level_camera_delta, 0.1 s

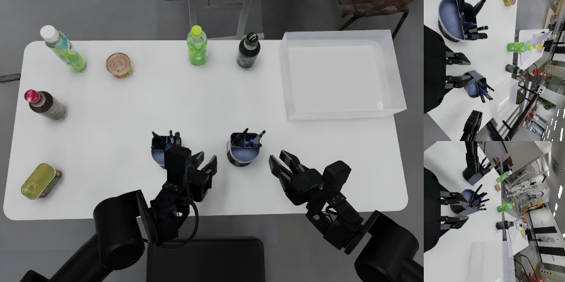R 194 708 112, -47 47 75, 88 25 40, 29. L 9 714 110, 42 63 66, 91 -28 -31, 29. Camera 847, 3 98 22, 100 -3 0

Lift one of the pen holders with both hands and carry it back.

R503507498497502500501 L508503500498501499501
